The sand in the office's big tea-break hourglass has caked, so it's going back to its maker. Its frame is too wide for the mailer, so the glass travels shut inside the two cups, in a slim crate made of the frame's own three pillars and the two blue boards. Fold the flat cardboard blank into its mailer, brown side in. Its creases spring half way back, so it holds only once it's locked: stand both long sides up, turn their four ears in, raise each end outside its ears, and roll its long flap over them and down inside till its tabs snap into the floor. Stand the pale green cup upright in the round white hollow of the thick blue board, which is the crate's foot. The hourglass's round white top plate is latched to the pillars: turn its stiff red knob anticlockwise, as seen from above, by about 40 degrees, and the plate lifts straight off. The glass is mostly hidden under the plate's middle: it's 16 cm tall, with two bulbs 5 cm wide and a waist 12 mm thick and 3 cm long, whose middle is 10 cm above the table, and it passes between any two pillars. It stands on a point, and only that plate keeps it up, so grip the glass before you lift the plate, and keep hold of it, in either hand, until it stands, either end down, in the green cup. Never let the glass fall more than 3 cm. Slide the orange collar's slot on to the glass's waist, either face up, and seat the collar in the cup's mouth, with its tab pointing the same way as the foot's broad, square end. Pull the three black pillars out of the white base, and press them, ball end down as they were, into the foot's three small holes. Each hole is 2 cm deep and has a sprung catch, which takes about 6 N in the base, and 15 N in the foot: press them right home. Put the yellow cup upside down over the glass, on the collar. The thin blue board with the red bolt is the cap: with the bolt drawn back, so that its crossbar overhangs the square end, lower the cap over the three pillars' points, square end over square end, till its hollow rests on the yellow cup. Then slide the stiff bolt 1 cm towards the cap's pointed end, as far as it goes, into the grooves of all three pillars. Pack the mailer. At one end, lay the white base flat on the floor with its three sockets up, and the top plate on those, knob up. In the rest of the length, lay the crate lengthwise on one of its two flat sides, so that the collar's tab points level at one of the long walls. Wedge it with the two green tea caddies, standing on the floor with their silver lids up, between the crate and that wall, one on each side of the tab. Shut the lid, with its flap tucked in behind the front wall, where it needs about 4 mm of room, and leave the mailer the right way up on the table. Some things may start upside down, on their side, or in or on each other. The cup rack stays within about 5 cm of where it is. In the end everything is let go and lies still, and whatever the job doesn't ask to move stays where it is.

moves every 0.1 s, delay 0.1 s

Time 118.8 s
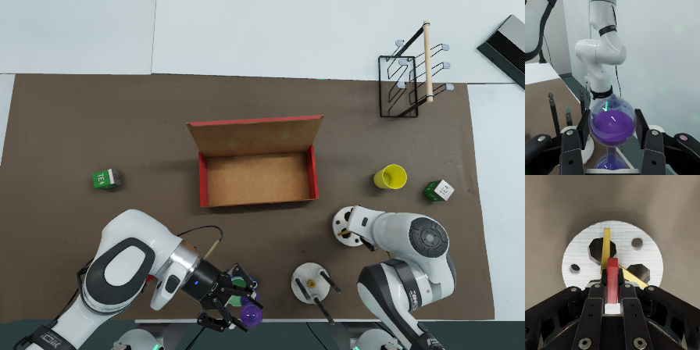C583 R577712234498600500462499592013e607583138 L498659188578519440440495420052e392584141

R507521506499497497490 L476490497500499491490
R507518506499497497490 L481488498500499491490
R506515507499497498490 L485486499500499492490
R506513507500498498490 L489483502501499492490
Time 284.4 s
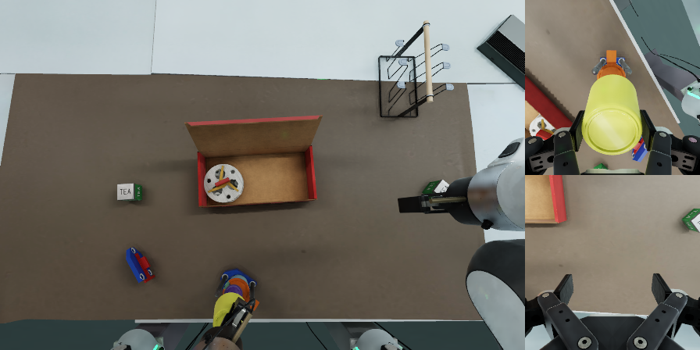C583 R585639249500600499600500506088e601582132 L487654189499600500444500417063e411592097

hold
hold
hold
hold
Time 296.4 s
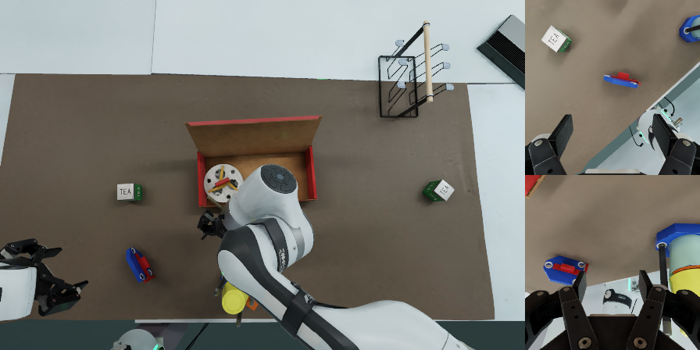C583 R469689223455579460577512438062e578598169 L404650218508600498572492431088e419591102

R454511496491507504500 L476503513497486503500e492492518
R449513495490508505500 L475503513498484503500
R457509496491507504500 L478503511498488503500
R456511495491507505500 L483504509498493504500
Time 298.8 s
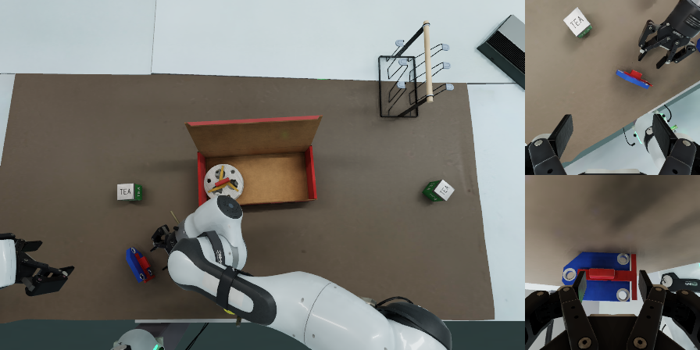C583 R426712211433561458555502416062e559619180 L397651222506600496582493444088e417588108

R486495503494503504500
R487494504495503504500
R487493504495503503500
R487493503495503503500
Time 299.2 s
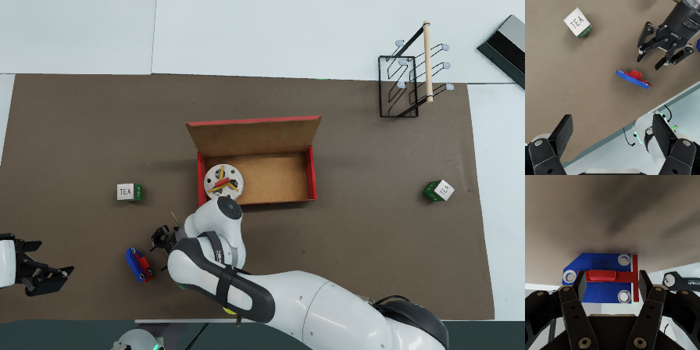C583 R425712210432560458554501416062e559620181 L397650222506600496582493444088e417588108

R490495503496502503500
R493497503497501502500 L500502499
R497499503 L500502499
L500502499
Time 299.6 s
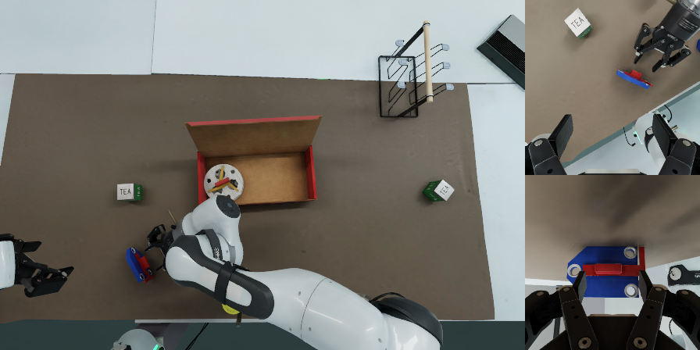C583 R422711211430557457552500415062e558622182 L397650222506600496582493444088e417588108

hold
R502499497
R502499497
R503499497
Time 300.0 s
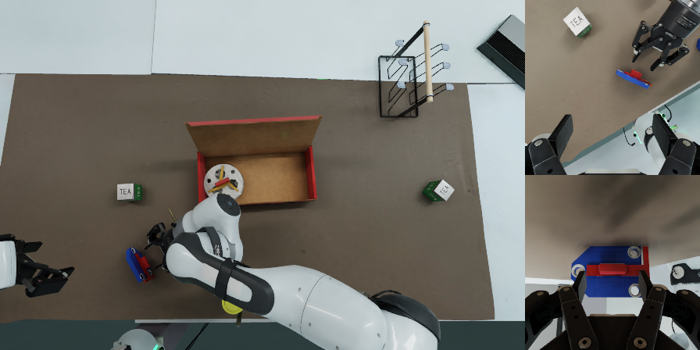C583 R422711212430557457552500414062e558623183 L397651222506600496582493444088e417588107

R503499498
R503499498
R503500499
R503500499
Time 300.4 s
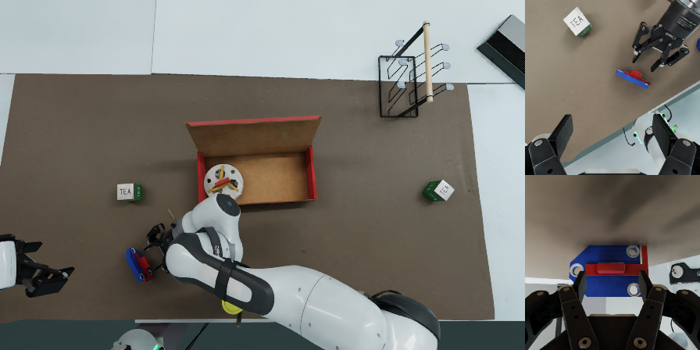C583 R422710211430557457552500415062e558623183 L397651222506600496582493444088e417588107

R503500500
R503500500
R498504497
R494507495
R491510493
R492510494
R490512495
R490513497
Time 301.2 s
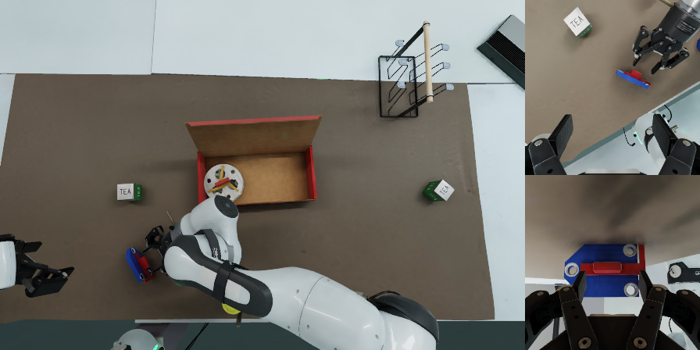C583 R421711209430556456553499415062e558623182 L397651222506600496582493444088e417589107

R489514498
R488514499
R486514500
R486513502
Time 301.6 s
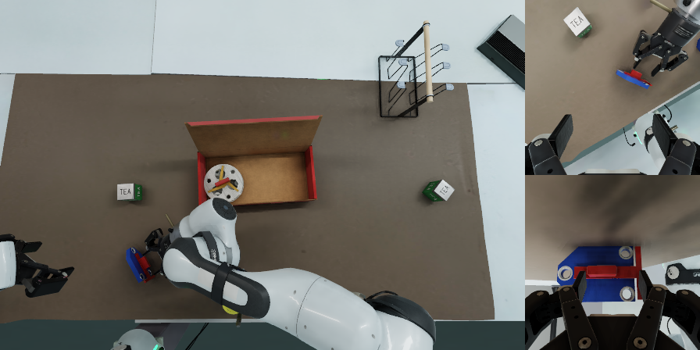C583 R420712207431557455554498416062e557624182 L397651222506600496582493444088e417589107

R486512503
R487511504
R489510505
R490509505
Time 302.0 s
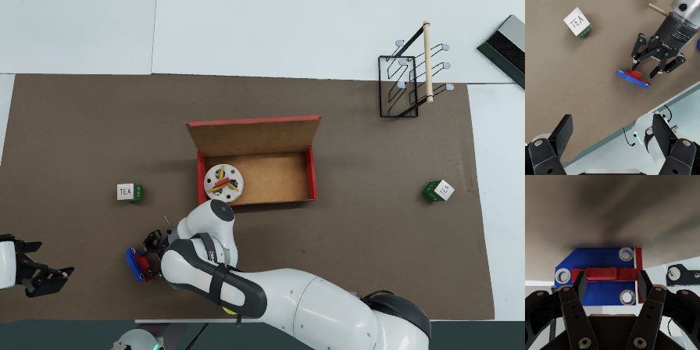C583 R419713206431556455554498416062e556625182 L397651222506600496582493444088e417589107

R491509505
R491509505
R491509505
R492508504
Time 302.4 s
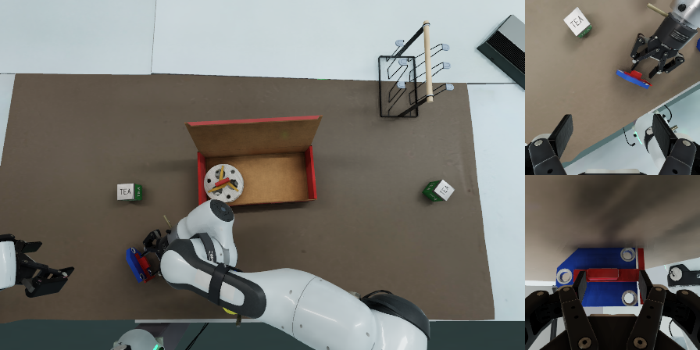C583 R418714207430557456553499415062e555626182 L397651222506600496582493444088e417589107

R495507503501501500460
R497504502500501500460
R500501502500500500460
R501499501500500500460
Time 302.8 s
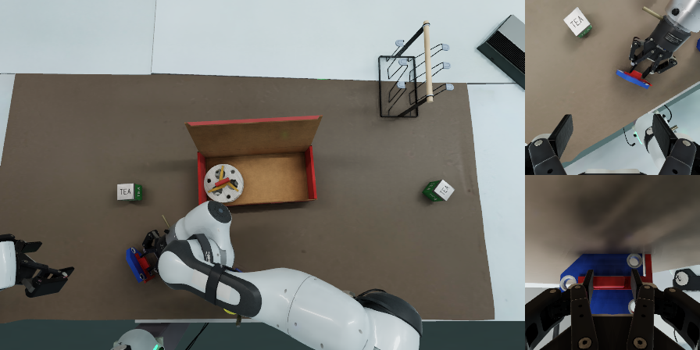C583 R416716208430557457552500415036e554627182 L397651222506600496582493444088e417589107

R502498500500500500464
R502498499500500500464
R502498499500500500464
R502498499
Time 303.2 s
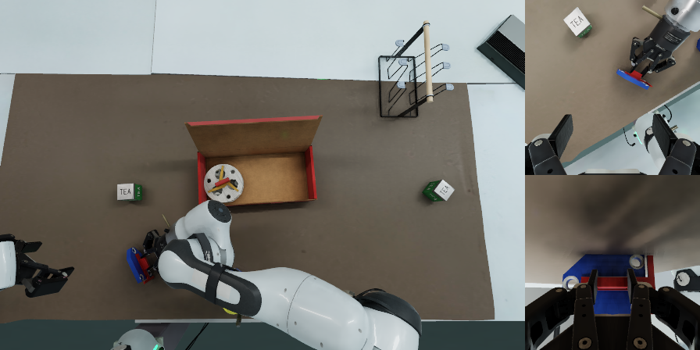C583 R416716208430557457552500415036e554628182 L397651222506600496582493444088e417589107

R502498499
R502498499
R502498499
R502498499
R502498499
R502498499
R502498499
R502498499
R502499499
R502499499
R502500499
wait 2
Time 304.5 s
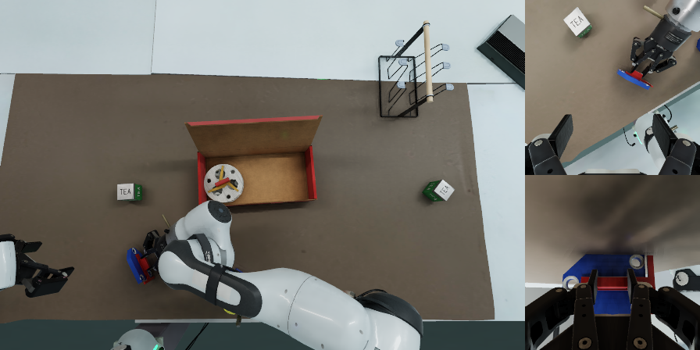C583 R417716208430557457552500415036e554627182 L397651222506600496582493444088e417589107

hold
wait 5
R499491500
R499483500
R499472499
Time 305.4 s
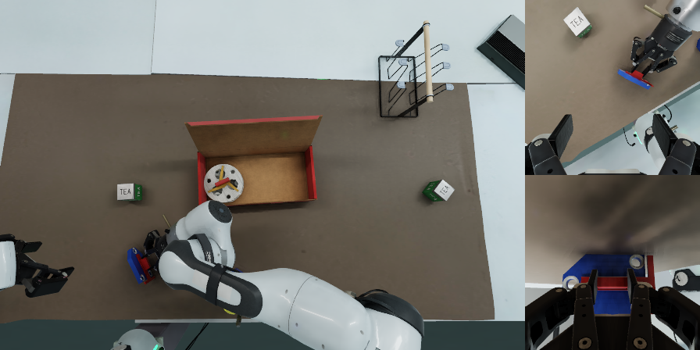C583 R417715208430557457552500415036e555626182 L397651222506600496582493444088e417589107

R499464499
R502451497504498494490
R505441495509495488490
R510435494513493483490
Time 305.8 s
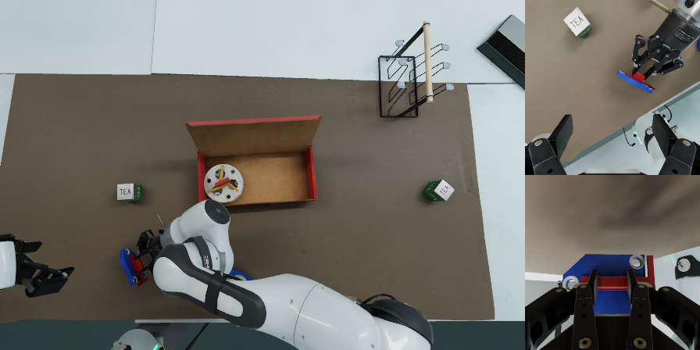C583 R416702208432560459553501415036e556620178 L397651222506600496582493444088e417589107

R512431495516493481490
R516432496518494480490
R519436497518494480490
R525442498518494480490
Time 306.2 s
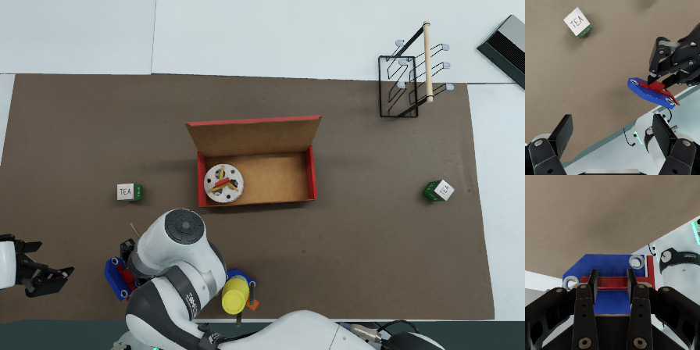C583 R421679205447578466559505420036e557610169 L397651222506600496582493444088e417589107

R528445499518495480490
R534450499518495480490
R538452497519495480490
R545456496519495480490
